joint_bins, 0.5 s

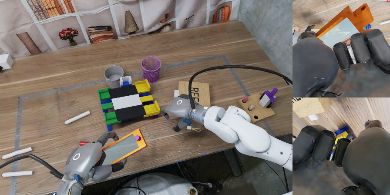R joints -66 -57 -22 -143 -56 -19 46, 407 -114 101, 6 1 -100, -97 -22 -6, 38, tips -37 -146 229, -32 -190 229, -10 -145 131, 11 -149 125, 27 -153 115. L joints 117 31 -18 -161 33 10 -21, 301 103 223, 16 -66 -74, 99 15 7, 56, tips -35 133 238, -35 201 238, -4 146 139, 19 148 135, 33 153 123. Camera 48 86 875, 53 -15 -83, -27 -96 0

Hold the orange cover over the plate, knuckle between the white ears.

128 128 128 128 128 128 128 108 128 128 128 128 128 128 128 128 128 128 128 128 128 128 128 112 122 210 113 176 163 148 36 128 128 128 128 128 128 128 128 128 128 128 128 128 128 128
